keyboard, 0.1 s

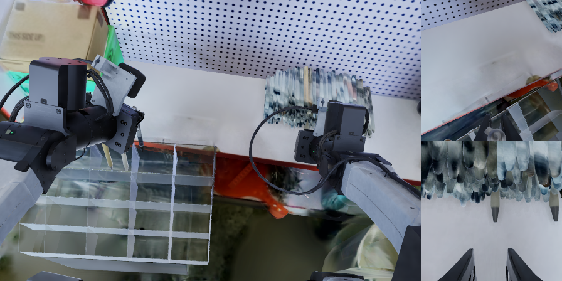R 257 649 341, 7 79 61, 99 0 -11, 26. L -116 511 315, 43 67 60, 85 -8 -52, 8. Camera 701, 4 89 46, 100 -4 0

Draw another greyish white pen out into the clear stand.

L> a1 w1 x8
